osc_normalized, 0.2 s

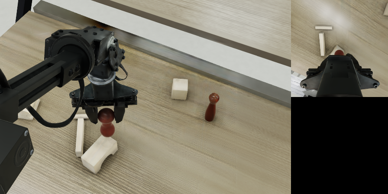R 290 35 97, -2 0 -100, 50 -87 -1, 27. Camera 13 -172 593, 54 27 -80, 44 -90 0

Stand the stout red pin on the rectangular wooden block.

[-0.065, 0.007, -0.004, -0.002, 0.009, 0.001, 1.00]
